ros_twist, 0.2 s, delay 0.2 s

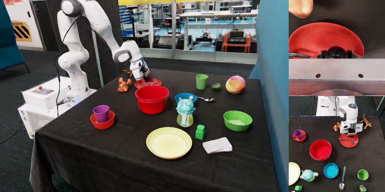R 444 160 39, 33 6 -94, -18 98 0, 44. Camera 992 -922 541, -41 79 -46, 90 43 -6

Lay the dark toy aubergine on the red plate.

twist: {linear: {x: -0.002, y: 0.001, z: -0.024}, angular: {x: 0.00, y: 0.00, z: 0.00}}
gripper: {position: 0.000}
